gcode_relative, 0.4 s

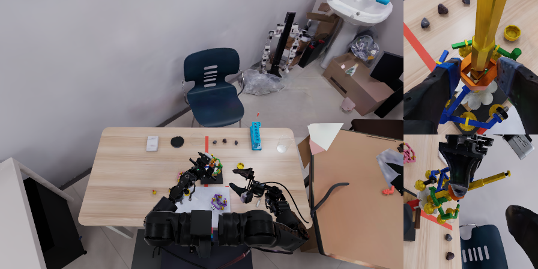R 271 -110 207, 44 90 -8, 39 -11 91, 80. L 366 -18 170, 66 -55 -51, -64 -77 -1, 32. Camera -139 9 1249, 53 2 -85, 1 -100 -2

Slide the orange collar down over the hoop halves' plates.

T1 G91 G1 X0.0 Y0.0 Z0.0 A0.0 B0.0 C0.0 S80.4
T2 G91 G1 X1.0 Y0.7 Z-7.9 A-0.6 B0.1 C0.2 S0.0
